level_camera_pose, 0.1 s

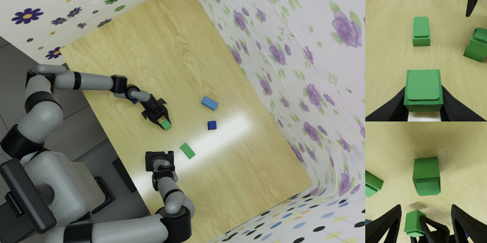R -91 1436 46, -1 93 37, -100 0 -3, 56. L -74 1473 168, 54 47 -70, -79 0 -61, 31. Camera 1512, 0 99 12, 100 0 0
R477859262499593537400500497056 L481868292554547430421500439031

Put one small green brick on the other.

R478860262493593537401500483058 L481868292554547430421500439019
